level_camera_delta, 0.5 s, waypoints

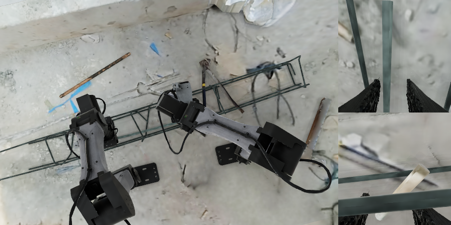R 49 989 104, -4 96 27, 98 0 17, 50. L -211 986 -5, 4 98 -17, -26 18 95, 33. Camera 1004, 0 100 9, 100 0 0

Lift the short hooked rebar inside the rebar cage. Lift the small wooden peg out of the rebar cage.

R500500500500500500497 L502501501499502500495
